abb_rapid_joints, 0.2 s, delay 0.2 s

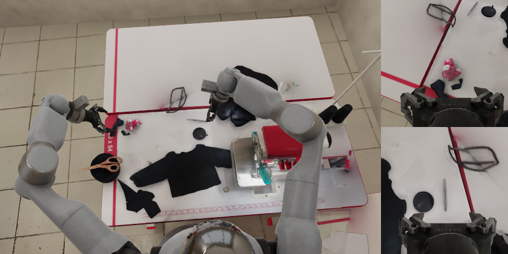R joints 32 76 -100 58 66 -32 -47, 617 -74 111, 5 23 -97, 97 -24 0, 94. L joints 147 44 -61 -49 -74 -7 61, 606 377 117, 17 -47 -87, -94 -34 0, 101. Camera 40 39 1326, 39 -2 -92, -8 -100 -1
T_ROB_R: MoveAbsJ [31.8,76.0,-100.3,57.9,66.3,-32.0,-47.4], vmax, fine, tool0;
T_ROB_R: g_MoveTo 94.3;
T_ROB_L: MoveAbsJ [146.7,44.3,-60.7,-48.5,-74.0,-6.5,60.6], vmax, fine, tool0;
T_ROB_L: g_MoveTo 101.4;

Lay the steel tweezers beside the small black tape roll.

T_ROB_R: MoveAbsJ [32.3,75.7,-100.1,58.8,66.3,-32.4,-47.3], vmax, fine, tool0;
T_ROB_R: g_MoveTo 101.6;
T_ROB_L: g_MoveTo 101.8;
